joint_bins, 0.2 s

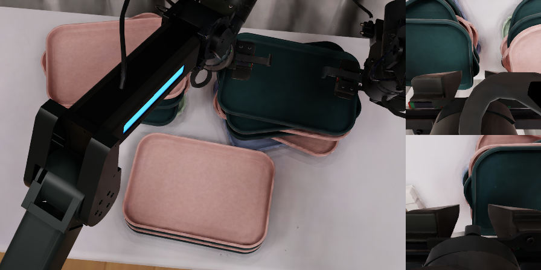R joints -6 121 88 -39 -2 7, 471 -281 112, 32 2 -95, 19 98 9, 39. L joints -32 149 134 -49 -5 -19, 524 -49 113, 40 -16 -90, 21 98 -8, 39. Camera 0 1 898, 44 -2 -90, 1 -100 3

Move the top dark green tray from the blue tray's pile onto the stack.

128 128 129 127 128 129 123 128 128 128 128 128 128 120
